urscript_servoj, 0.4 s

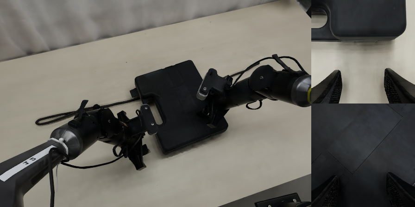R joints 4 100 -49 40 30 -78, 338 -184 74, 29 36 -88, 80 -60 1, 55. L joints -35 111 -61 -33 35 71, 271 23 52, 3 -38 -93, -99 -16 4, 49. Camera 80 27 656, 45 -10 -89, -22 -98 0
servoj([0.0683, 1.7452, -0.8535, 0.6998, 0.5308, -1.3624]) # right
rq_move(115) # right
servoj([-0.6139, 1.9340, -1.0584, -0.5826, 0.6046, 1.2465]) # left
rq_move(129) # left

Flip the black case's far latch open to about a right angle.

servoj([0.0668, 1.7294, -0.8496, 0.7099, 0.5342, -1.3709]) # right
rq_move(114) # right
servoj([-0.6393, 1.9026, -1.0238, -0.6100, 0.5469, 1.2842]) # left
rq_move(128) # left
